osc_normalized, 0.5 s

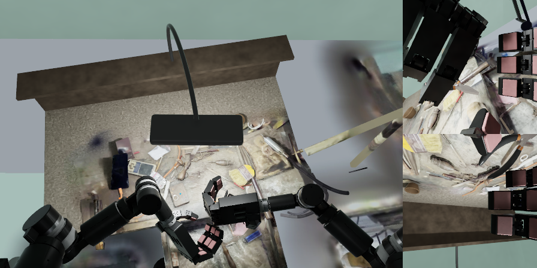R 416 -41 162, -1 44 -90, 45 80 39, 31, tips -27 91 161, -20 143 170, -40 141 125, -37 160 100. L 318 29 125, 31 -6 -95, 45 89 9, 48, tips -23 -99 156, -27 -145 160, -34 -168 137, -34 -185 109. Camera 42 24 1452, 43 1 -90, 1 -100 -1

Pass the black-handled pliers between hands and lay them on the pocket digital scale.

[0.002, 0.081, 0.020, -0.034, -0.043, 0.120, 0.49, 0.000, 0.000, 0.000, 0.000, 0.000, 0.000, 0.000, 0.000, 0.000, 0.000, 0.000, 0.000, 0.014, -0.058, -0.029, 0.000, 0.000, 0.000, 0.23, 0.000, 0.000, 0.000, 0.000, 0.000, 0.000, 0.000, 0.000, 0.000, 0.000, 0.000, 0.000]
